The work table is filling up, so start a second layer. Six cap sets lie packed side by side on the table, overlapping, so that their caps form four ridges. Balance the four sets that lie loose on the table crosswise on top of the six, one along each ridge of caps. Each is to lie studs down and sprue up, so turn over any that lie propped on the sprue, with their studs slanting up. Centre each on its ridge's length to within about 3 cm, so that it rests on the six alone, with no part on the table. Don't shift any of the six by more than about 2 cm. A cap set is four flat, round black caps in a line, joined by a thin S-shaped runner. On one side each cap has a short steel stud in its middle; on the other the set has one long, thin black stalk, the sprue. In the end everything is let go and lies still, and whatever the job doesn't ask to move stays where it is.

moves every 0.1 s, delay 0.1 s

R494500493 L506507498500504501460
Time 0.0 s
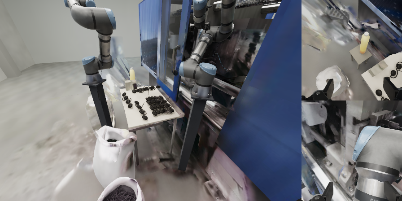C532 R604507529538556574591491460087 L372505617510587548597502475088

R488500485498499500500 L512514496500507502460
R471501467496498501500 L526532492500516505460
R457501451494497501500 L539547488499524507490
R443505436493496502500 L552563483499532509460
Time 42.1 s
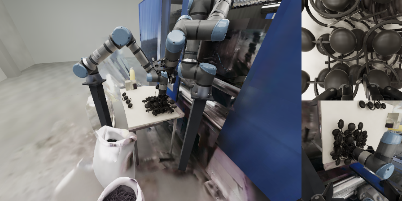C532 R531568438502576565465439572087 L530661495496600498595505532022

L493447505501496501500
L485441509501492501500
L463452520502482502500
L444465530503473503500
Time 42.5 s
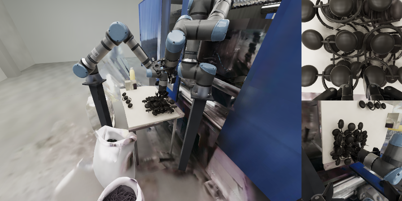C532 R531568438502576565465439572087 L529650496495600499594505534022

L425481540503464504500
L412493546504457504500
L404501550504454505500
L399505552504451505500
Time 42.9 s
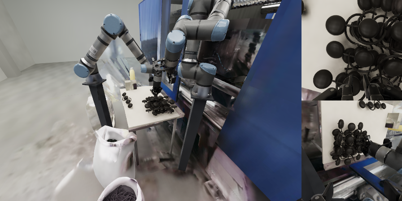C532 R531568438502576565465439572087 L512644504492600499581507558022

L397507553504451505500
L395508553504450505500
L395508553504450505500
L395509552504450505500
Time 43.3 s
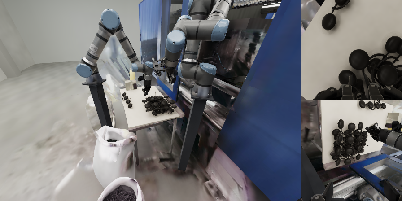C532 R531568438502576565465439572087 L488646517488599499551507586022

L395509552505450506500
L395509552505450506500
L395509552505450506500
L396508552504450505500
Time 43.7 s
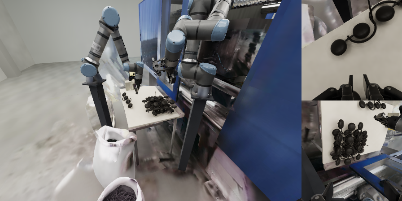C532 R531568438502576565465439572087 L462649530484599496511505599022

L404508547504454505500
L412507543504458504500
L433505532503468503500
L452503523502477502500
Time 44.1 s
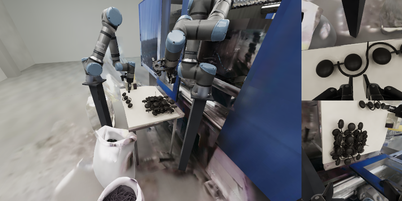C532 R531568438502576565465439572087 L439651542482598493473502596022

L470502513501485502500
L484501507501492501500
L492501504500496501500
L496500502
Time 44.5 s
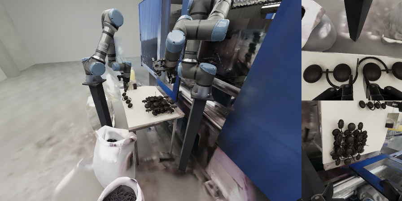C532 R531568438502576565465439572087 L430651546482598492459500591022

L498500501
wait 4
L499505500
L499510500
L496522499
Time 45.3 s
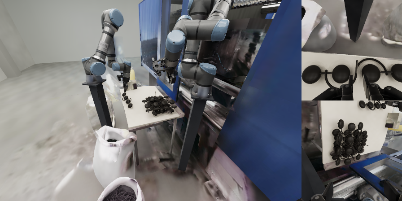C532 R531568438502576565465439572087 L429652546481598491458500591022

L494533498
L493541497501499500500
L492547497
L492545497
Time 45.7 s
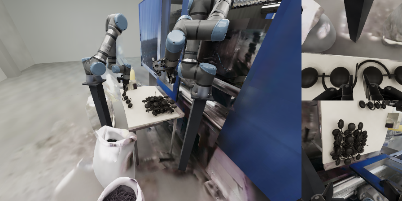C532 R531568438502576565465439572087 L428658545481598491458500591022

L493541497
L494532497
L496524498
L497515499500500500478
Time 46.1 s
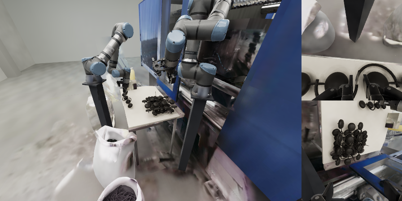C532 R531568438502576565465439572087 L426668545481598492457499590022

L499508500500500500478
L500504500500500500478
hold
L501498500500500500488
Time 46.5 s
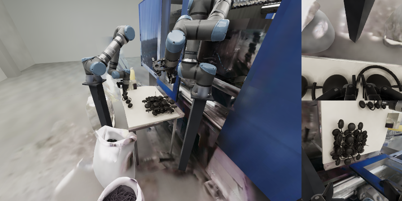C532 R531568438502576565465439572087 L425671544481598492457499590009

L502494501500500500494
L507482502500500500494
L512470504500500500494
L521456507
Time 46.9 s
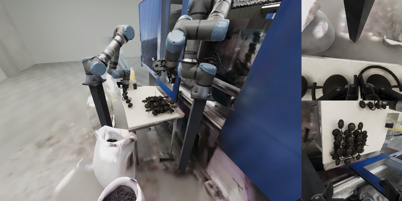C532 R531568438502576565465439572087 L426669545481598492457499590006

L529446509
L532444510
L533446510
L526458508
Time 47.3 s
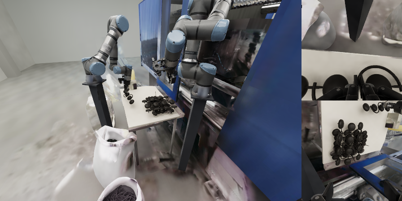C532 R531568438502576565465439572087 L432658547481598491457499590006

L519469506
L512481504
L507489502
L504494501
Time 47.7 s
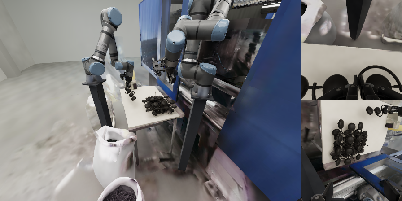C532 R531568438502576565465439572087 L436650548481598491457499590006

L503497501
L502499500
L502499500
hold
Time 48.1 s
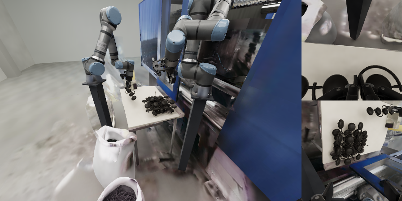C532 R531568438502576565465439572087 L437649548481598491457499590006

hold
L508499501501504500494
L515498502501509500494
L533494505502520502494
L548491507503530504494
L565487509505541505494
L577485511505549506494
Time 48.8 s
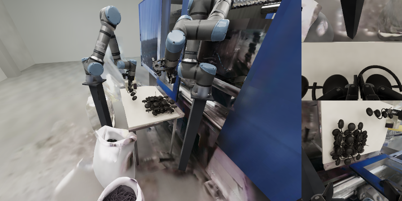C532 R531568438502576565465439572087 L444647550479598496470498595006

L585484511506554507494
L590483511506556508494
L592483511506557508494
L593482511506558508494
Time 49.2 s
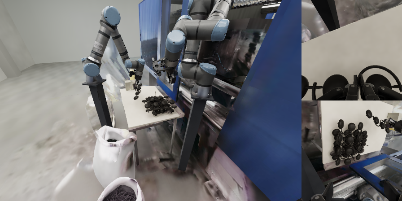C532 R531568438502576565465439572087 L463643553475596511513492599006

L594482511506558508494
L594482511507558508494
L594483511507558508494
L593483511507558508494
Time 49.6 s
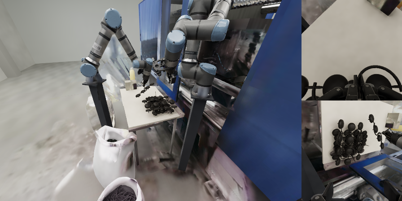C532 R531568438502576565465439572087 L486639556478594527558490581006

L585485510506553508494
L577487509505547507494
L558490506504535505494
L541494505503525504494
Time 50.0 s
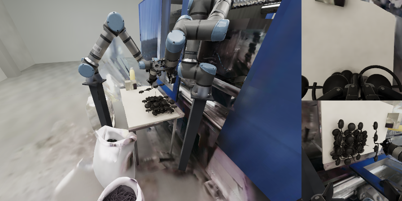C532 R531568438502576565465439572087 L506635559488591540588491547006

L525497503502515502494
L514499502501509501494
L507501501501505501494
L503501500
